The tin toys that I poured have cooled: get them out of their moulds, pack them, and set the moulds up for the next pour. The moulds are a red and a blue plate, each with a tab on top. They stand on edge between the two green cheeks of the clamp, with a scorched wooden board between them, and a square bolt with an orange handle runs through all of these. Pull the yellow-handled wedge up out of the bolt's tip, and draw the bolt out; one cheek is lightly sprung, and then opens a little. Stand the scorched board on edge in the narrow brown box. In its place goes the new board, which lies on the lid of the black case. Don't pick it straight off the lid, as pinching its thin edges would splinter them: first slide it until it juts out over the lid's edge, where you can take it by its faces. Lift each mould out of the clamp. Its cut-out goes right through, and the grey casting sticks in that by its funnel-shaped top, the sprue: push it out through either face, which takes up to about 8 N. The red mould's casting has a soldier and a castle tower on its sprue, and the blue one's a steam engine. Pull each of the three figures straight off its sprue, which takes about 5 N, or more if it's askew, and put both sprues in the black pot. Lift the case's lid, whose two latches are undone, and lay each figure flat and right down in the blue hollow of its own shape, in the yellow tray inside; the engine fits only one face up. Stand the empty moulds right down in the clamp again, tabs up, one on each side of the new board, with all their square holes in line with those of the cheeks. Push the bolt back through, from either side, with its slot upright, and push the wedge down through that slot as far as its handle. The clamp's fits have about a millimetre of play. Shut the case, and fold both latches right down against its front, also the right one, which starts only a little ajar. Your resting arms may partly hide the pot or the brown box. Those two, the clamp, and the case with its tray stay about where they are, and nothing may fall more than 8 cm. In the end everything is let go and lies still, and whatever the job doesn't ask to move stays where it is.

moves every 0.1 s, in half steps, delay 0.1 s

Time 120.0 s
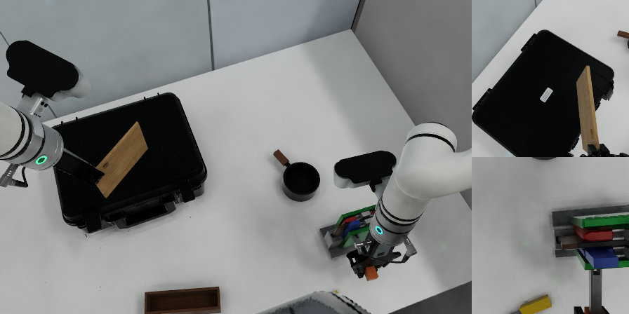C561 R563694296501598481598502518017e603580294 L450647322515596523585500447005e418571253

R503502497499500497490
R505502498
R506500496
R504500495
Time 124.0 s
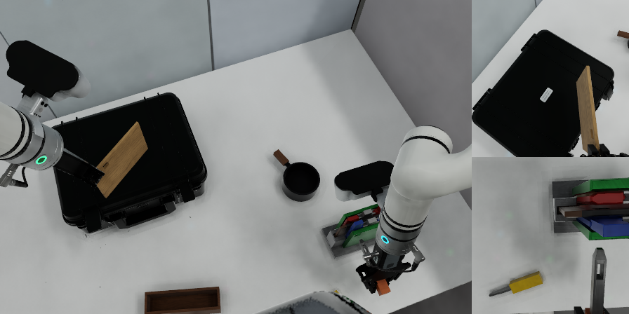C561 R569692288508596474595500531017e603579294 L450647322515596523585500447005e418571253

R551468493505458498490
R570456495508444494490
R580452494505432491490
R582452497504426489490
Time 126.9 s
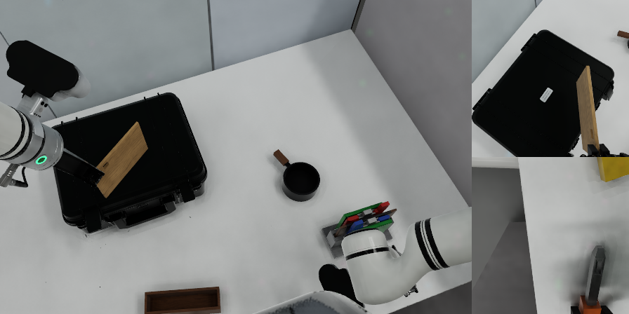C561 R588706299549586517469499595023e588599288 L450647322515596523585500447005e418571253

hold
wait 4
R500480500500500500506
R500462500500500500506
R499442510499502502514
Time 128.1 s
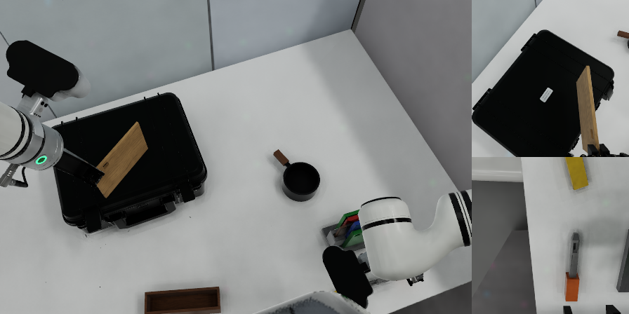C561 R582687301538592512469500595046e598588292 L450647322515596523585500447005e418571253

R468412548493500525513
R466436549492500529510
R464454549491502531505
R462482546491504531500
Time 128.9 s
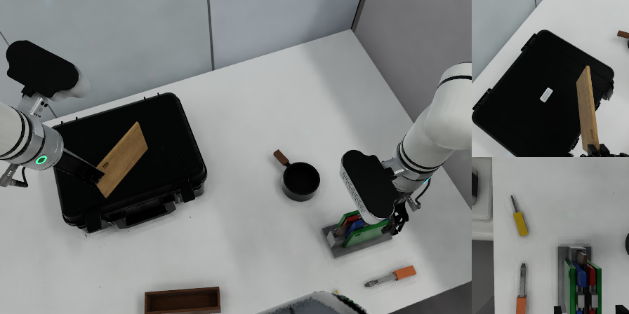C561 R567675318501600500467500594061e609571293 L450647322515596523585500447005e418571253

R498500506
hold
hold
hold
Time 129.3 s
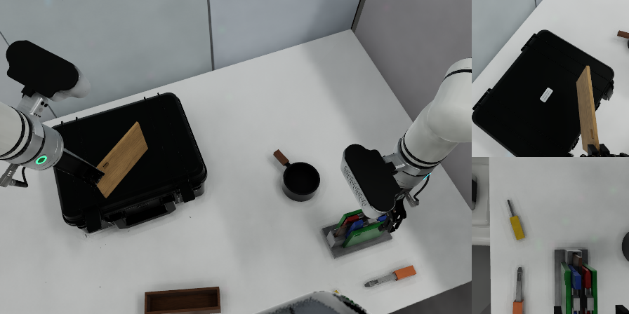C561 R566675318500600500468500595061e609572293 L450647322515596523585500447005e418571253

R498516499
R498532499
R499544497
R499548497499502502500
R499544497
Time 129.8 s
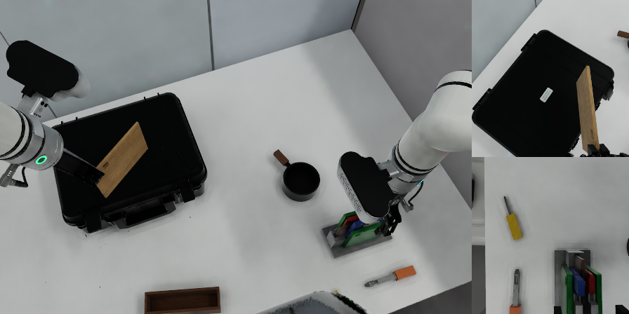C561 R566682318500600500468500595061e608576292 L450647322515596523585500447005e418571253

R499540497
R497532497
R499526497
R498514499
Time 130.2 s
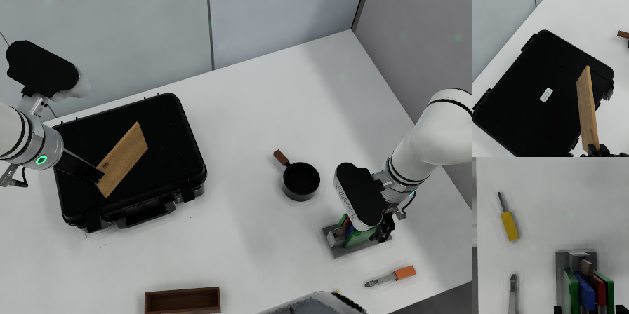C561 R566689318500600500469500595061e606580292 L450647322515596523585500447005e418571253

R500504500
R500500500500500500466
R500500500500500500466
R500500500500500500477
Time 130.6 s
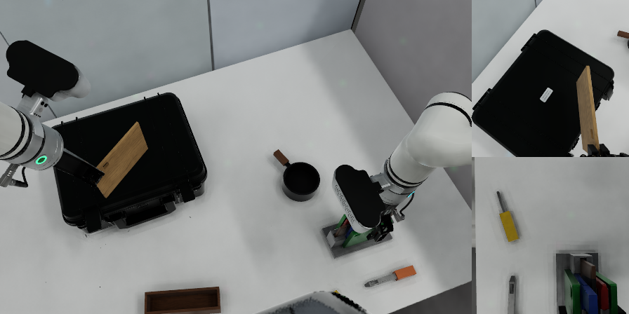C561 R566690318500600500469500595040e606581292 L450647322515596523585500447005e418571253

R499500502500500500488
R500500500500500500488
R500500500500500500488
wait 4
R500492500
R499484502
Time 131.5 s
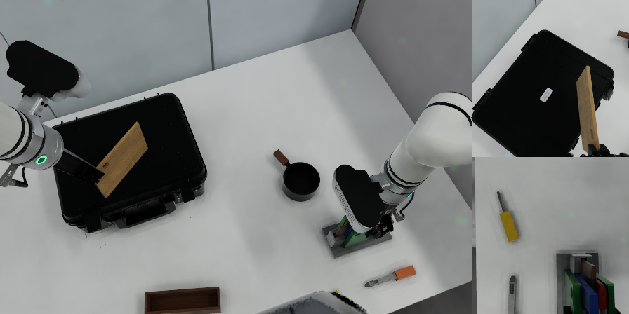C561 R566690318500600500469500595040e606580292 L450647322515596523585500447005e418571253

R496482501500498500490
R490482503503496499490
R470488496502486501490
R455492488502476501490
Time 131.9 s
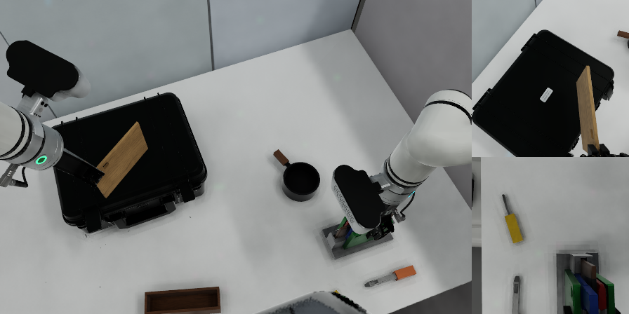C561 R565687317501600499466501594040e605580292 L450647322515596523585500447005e418571253

R447496481502474501490
R445496483501474503490
R447496483499474502490
R447496483500474500490
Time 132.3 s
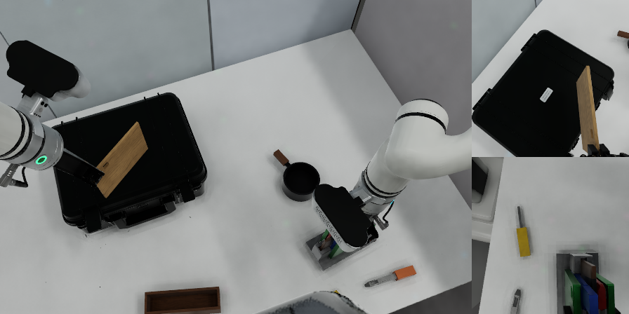C561 R555687312500600500448501586040e600581295 L450647322515596523585500447005e418571253

R445496481500474500490
R443494480501472503490
R445494481501472503490
R445496481500474500490
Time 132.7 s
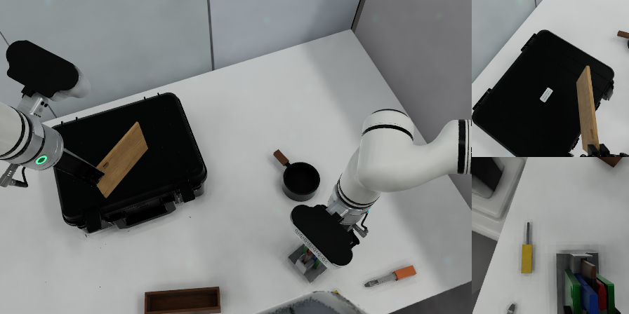C561 R545687308500600500433500574040e593583298 L450647322515596523585500447005e418571253

R445496481500474500490
R443496482501474503490
R445496483501474503490
R447496481500474500490
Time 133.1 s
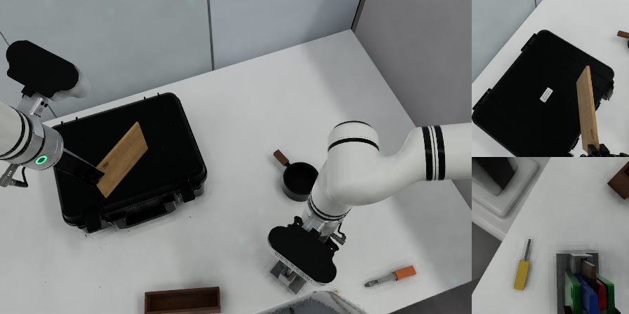C561 R536687304500600500422500563040e586585300 L450647322515596523585500447005e418571253

R459498485500480500490
R468498489500486500490
R485504495500492500490
R492506499
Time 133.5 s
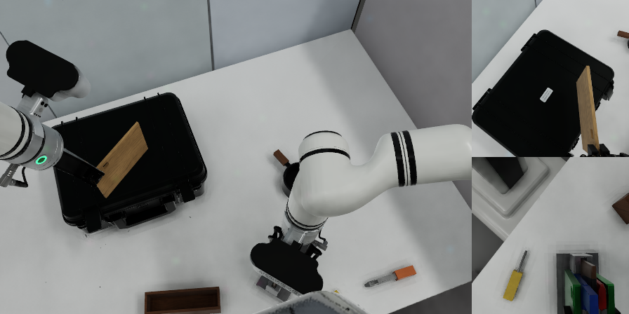C561 R529687301501600500415501553040e579586302 L450647322515596523585500447005e418571253

R497508501
R497510501
R496506501
R496500501
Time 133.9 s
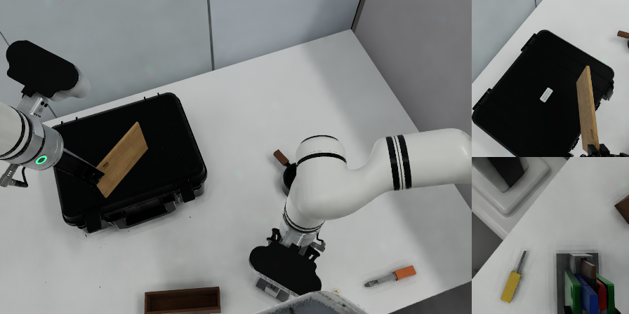C561 R529690301501600500415501552040e579587301 L450647322515596523585500447005e418571253

R496498501
R496498501
R496498501
R496498501
R496498501
R497498501
hold
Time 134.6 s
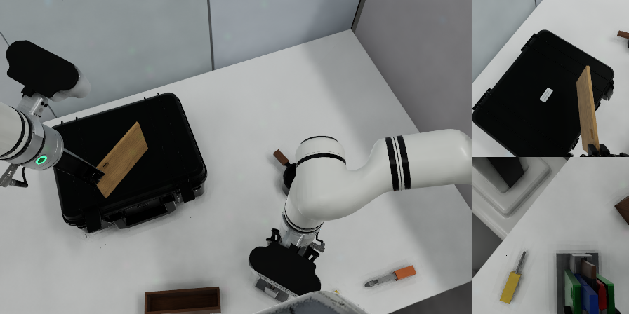C561 R528689301500600500414501552040e579587301 L450647322515596523585500447005e418571253

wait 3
R500502500
R500502500500500500517
R500502500500500500517
R502502501500500500513
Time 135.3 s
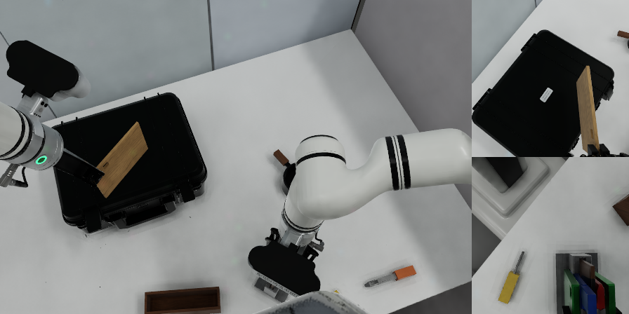C561 R528689301500600500414500552053e579587301 L450647322515596523585500447005e418571253

R504504499
R505502498
R504502499
hold
R503480499
R501458498
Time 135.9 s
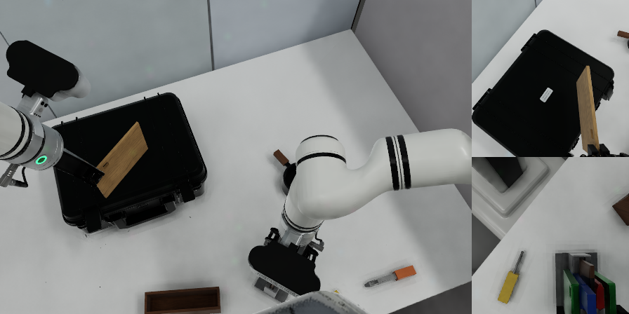C561 R528688301500600500414500552055e579586302 L450647322515596523585500447005e418571253

R501434509499500502494
R507422517497500503494
R520432535492500506468
R528448546487500508471
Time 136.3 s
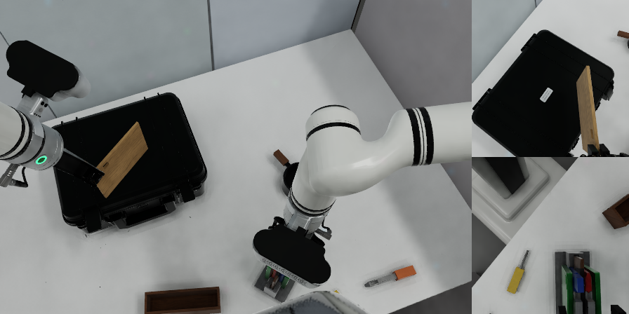C561 R529674303497600496413500550041e583580304 L450647322515596523585500447005e418571253

R533486550487504508480
R530516547485506507494
R524528534487506506500
R512526526491506507500
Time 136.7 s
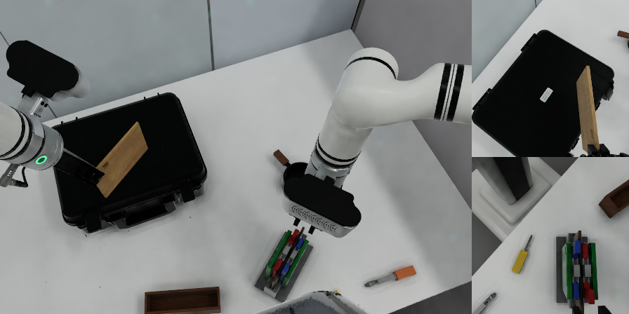C561 R536675313492599486414500551021e588577304 L450647322515596523585500447005e418571253

R504516508494502504500
R499504502
R495500496
hold
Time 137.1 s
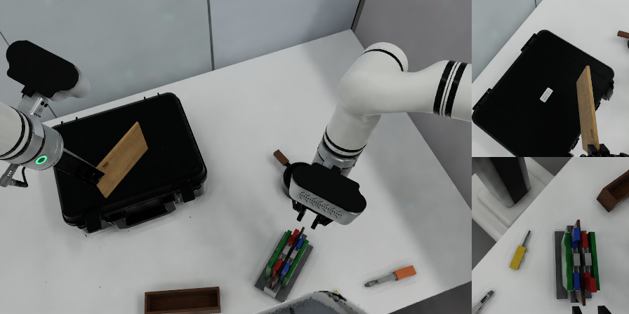C561 R537677314490598484415500552021e588579303 L450647322515596523585500447005e418571253

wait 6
R496516499
R495534496
R494544492
R495546490
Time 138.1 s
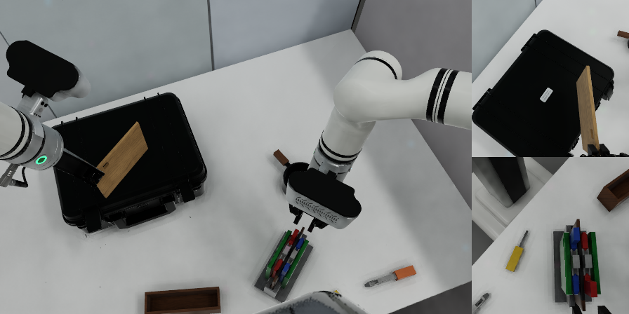C561 R535682314490598484414500552021e587581302 L450647322515596523585500447005e418571253

R496536492
R498528493
R499516497
R501506498
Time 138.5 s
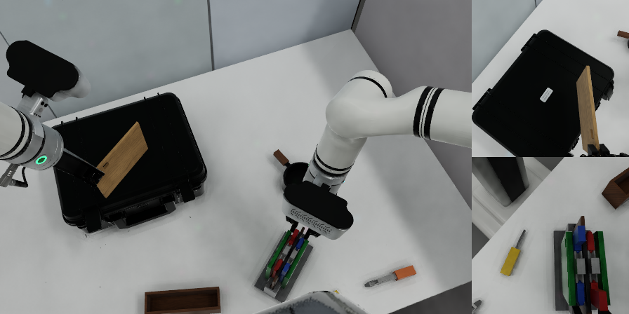C561 R535688312490598484414500552021e585584301 L450647322515596523585500447005e418571253

R502502501500500500479
R502502501500500500479
R502500501500500500490
hold
